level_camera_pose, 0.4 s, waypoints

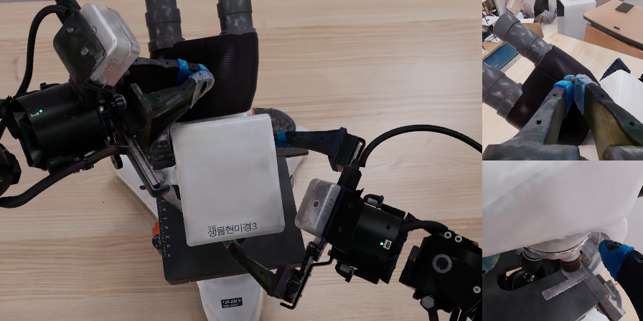R 3 559 246, -89 10 44, 40 -29 87, 91. L -31 449 296, 83 23 50, 52 0 -85, 0. Camera 802, 0 90 44, 100 0 0
R501640312411510544540471587091 L492612324583523550552500415000

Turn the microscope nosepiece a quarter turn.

R500640312411510545541471586052 L491615324582526551553500415000
